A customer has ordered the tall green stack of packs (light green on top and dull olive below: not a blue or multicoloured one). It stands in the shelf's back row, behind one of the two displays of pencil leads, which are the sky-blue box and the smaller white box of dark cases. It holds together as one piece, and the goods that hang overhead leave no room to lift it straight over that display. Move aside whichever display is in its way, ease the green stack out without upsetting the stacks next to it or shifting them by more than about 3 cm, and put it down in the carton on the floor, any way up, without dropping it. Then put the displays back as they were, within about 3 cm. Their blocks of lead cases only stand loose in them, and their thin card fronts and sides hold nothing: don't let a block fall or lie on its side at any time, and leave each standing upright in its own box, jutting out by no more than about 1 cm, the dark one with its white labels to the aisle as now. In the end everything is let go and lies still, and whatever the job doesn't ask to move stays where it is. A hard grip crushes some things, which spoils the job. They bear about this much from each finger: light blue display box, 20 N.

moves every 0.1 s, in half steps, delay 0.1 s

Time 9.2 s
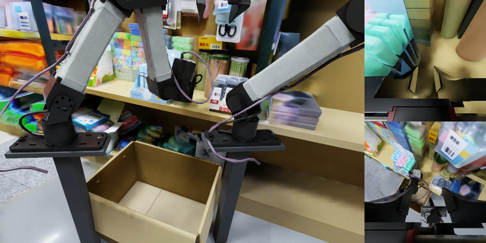C527 R524496405488555583599500514087 L501566441506519598599511492044

L434488521499506504500
L432488521
L432488521
L434488521
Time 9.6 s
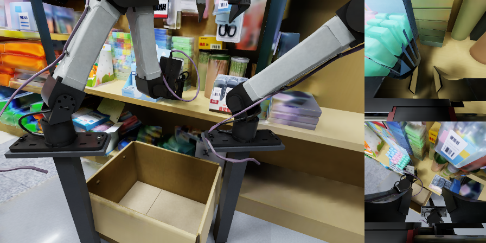C527 R524496405488555583599500514087 L491566445507519598599511491044

L439488520
L441488518
L452488513500504502500
L459488510
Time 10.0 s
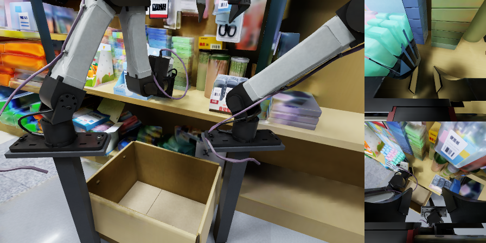C527 R524496405488555583599500514087 L482566450506519598599511491044

L482494490497500504500
L495498473493496505500
L527474459498496502505
L549450449503496496505
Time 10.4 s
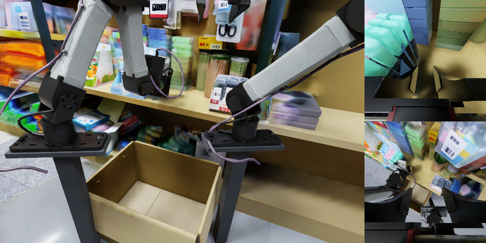C527 R524496405488555583599500514087 L479566450505520598599512493045

L569410453513504486521
L569380463523508476518
L554378495528514473528
L549390520528520473518
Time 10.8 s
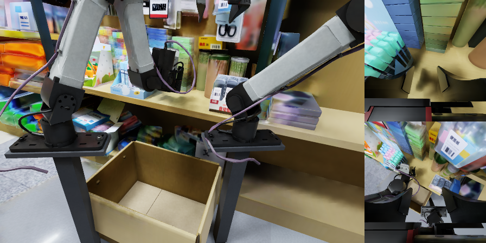C527 R524496405488555583599500514087 L489556444508513599599509491070

L543422538521518480514
L544440542515516485500
L537462536510514490500
L533486527505512495500
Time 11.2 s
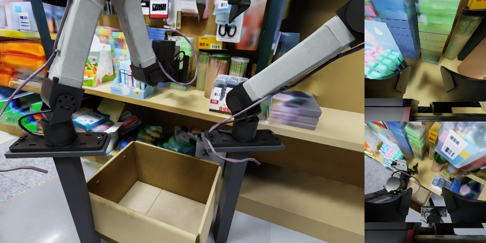C527 R524496405488555583599500514087 L493546450511504599599502489086

L528502520502512498500
L524502513502512498500
L524496511502512498500
L524494513502510498500
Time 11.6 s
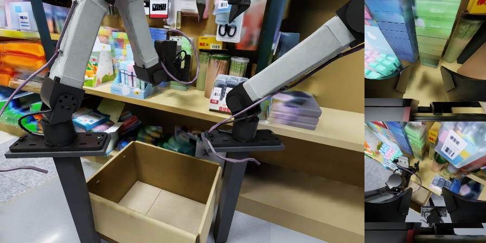C527 R524496405488555583599500514087 L494546453511503599599502489086

L525492517502510498500
L525496517502510498500
L522500513500510500500
L519502506500510500500
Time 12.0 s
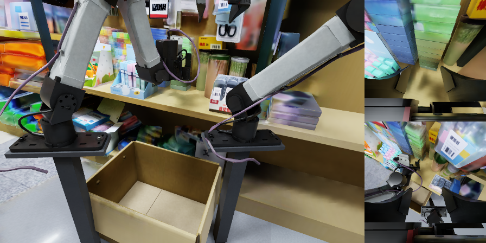C527 R524496405488555583599500514087 L495545456511502599599501489086

L518500500500512500500
L518502500500512500500
L518500500500510500500
L518502500500510500500
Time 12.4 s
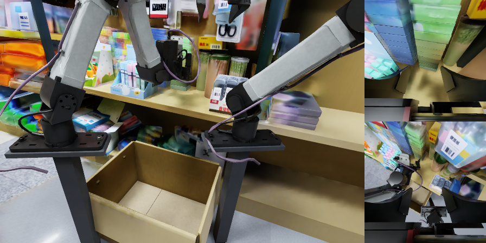C527 R524496405488555583599500514087 L496546456511502599599501489086

L519500498500510500500
L518500500500510500500
L518498500500510500500
L519498498500510500500
L518498500500510500500
L516498499500510500500
L518498500500510500500
L519498498500510500500
L519498498500510500500
L519498498500510500500
L519498498500510500500
L519498498500510500500
L516498499500510500500
L513498499500508500500
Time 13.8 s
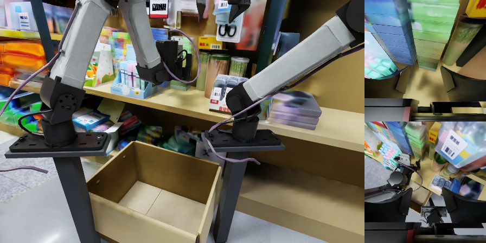C527 R524496405488555583599500514087 L496546456513502599599501487086

L508500500
L504500499
hold
hold
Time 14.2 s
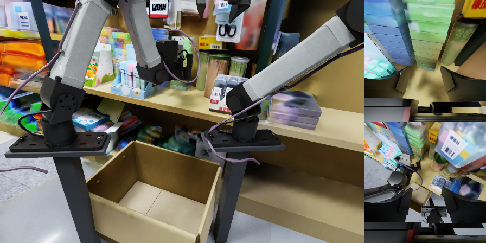C527 R524496405488555583599500514087 L498546456515502599599501485086

hold
L504500509
L508500520
L511500535
L511508545
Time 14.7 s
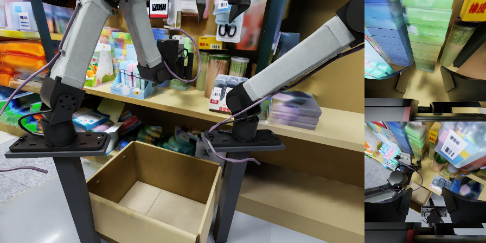C527 R524496405488555583599500514087 L499544458516500599599500484086

L507514546495502503500
L505516544495502505500
L497516534495504505500
L492516527495506505500
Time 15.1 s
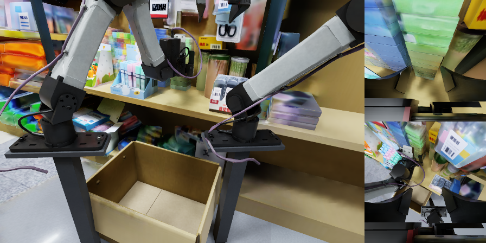C527 R524496405488555583599500514087 L500544466516500599599499484086

L497516524495508503500
L505516527495508503500
L510514531495508503500
L510514531495510503500
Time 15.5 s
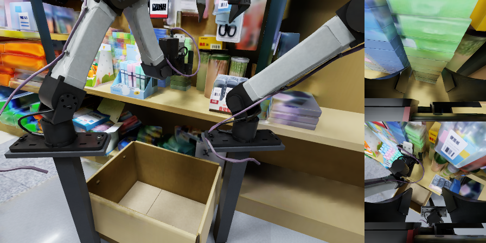C527 R524496405488555583599500514087 L500544470519500598598500481087

L510514529495512503500
L511514527498514502500
L511504517498512502478
L509492508500510500477
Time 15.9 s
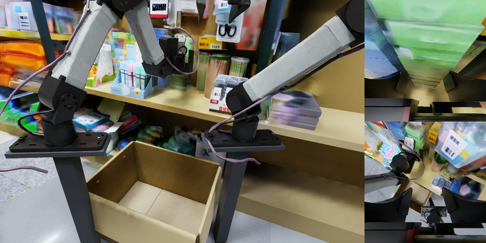C527 R524496405488555583599500514087 L502544474525500597597500475085

L504480503500506498478
L504466503502504498478
L499448487505496495478
L494430472508490489490
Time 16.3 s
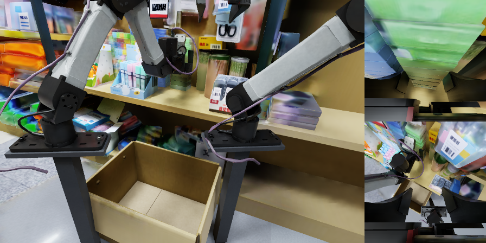C527 R524496405488555583599500514087 L502544475527500596596500473083

L490406449510488484490
L486382428511486476490
L485386415509490477490
L481390412509492477490
